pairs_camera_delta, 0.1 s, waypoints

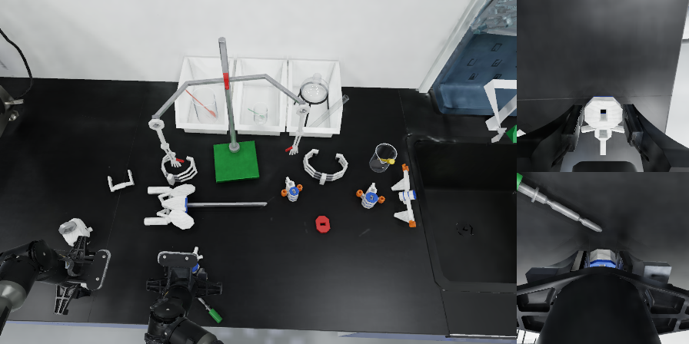R -162 240 800, 1 -13 99, -100 -3 1, 31. L -397 249 785, 6 44 89, -9 89 -44, 43. Camera 839, 0 -47 -88

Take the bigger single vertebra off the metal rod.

R: position x=+2 y=-2 z=-2 rotation rx=-0.1 ry=+0.6 rz=+0.5 grip=-31 | L: position x=+6 y=+9 z=-2 rotation rx=-2.2 ry=+1.1 rz=-0.7 grip=-43
